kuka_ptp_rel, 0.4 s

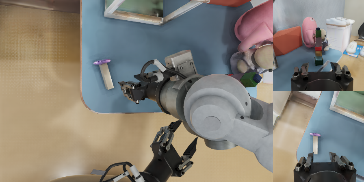R joints 49 81 -97 89 155 -33 36, 498 54 105, 20 13 -97, 53 -85 0, 42. L joints 34 -46 41 -125 -47 19 -31, 400 -95 161, 66 -66 -34, -71 -71 0, 61. Camera 402 280 716, 11 -38 -92, 14 -91 39

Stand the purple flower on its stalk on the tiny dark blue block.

R: PTP_REL {A1 -4.40, A2 1.76, A3 3.86, A4 -4.67, A5 1.56, A6 -2.90, A7 4.86}
R: GRIP(42.7)
L: GRIP(62.4)
